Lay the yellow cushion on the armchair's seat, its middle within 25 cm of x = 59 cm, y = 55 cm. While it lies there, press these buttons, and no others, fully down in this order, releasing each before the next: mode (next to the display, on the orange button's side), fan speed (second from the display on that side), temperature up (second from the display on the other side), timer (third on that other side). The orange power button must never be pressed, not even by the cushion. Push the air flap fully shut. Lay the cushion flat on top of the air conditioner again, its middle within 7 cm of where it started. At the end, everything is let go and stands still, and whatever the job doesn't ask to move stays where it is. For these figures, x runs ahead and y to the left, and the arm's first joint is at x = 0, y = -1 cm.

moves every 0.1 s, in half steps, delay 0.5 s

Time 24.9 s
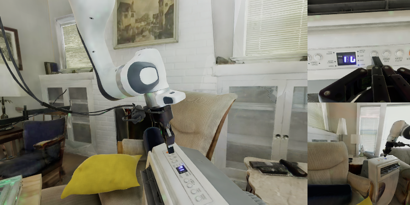C508 R514566386524597503485500599000e432425335

R497496497
R497496497
R497496497
R502512499
R506526505499498498500
R508536506
R511540509
R516542510
R519538513
R519532513
R516528512
R516524512
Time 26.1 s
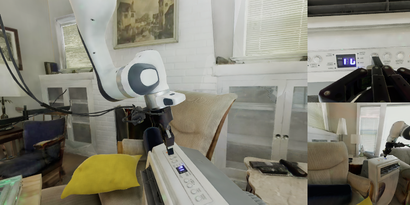C508 R514568385523597503484501599000e433425336

R514522512
R514520512
R512518513
R512518511
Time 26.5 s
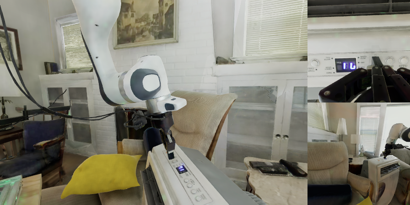C508 R515572385522598502484501599000e436427338

R512518511
R512518511
R512518511
R512518511
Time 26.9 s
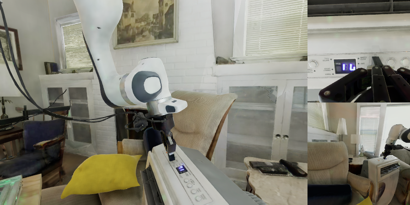C508 R515573385522598502483501599000e437428338

R512518511
R512518511
R512516511
R511516509
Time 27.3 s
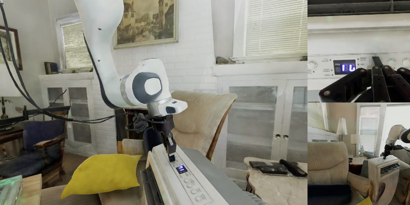C508 R515574386522598502483501599000e438429339

R511514509
R509512510
R509512510
R510512512
